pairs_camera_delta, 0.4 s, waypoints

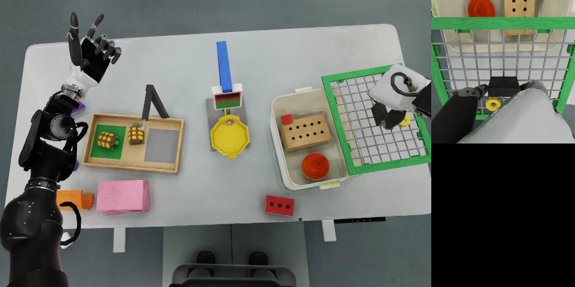R 372 -71 740, 19 29 94, -15 -94 32, 45, tips 34 93 227, 44 156 226, 11 109 168, -6 123 161, -22 138 155. L -256 -273 761, 49 -77 -42, 19 -38 91, 94, tips -70 60 227, -75 178 213, -16 105 170, 1 120 164, 17 134 159. Camera 869, -5 -29 -96

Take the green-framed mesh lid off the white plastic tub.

R: position x=+74 y=-8 z=+32 rotation rx=+0.2 ry=-0.3 rz=+1.1 grip=-18 thumb thumb_x=+1 thumb_y=+0 thumb_z=+0 index index_x=+0 index_y=+0 index_z=+0
